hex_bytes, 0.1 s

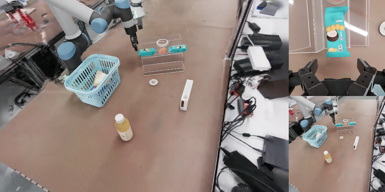R -120 593 955, 14 99 0, 3 0 -100, 80. Camera 759, -9 76 65, 99 11 0

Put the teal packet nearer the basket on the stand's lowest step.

7F280C8428008008000F1
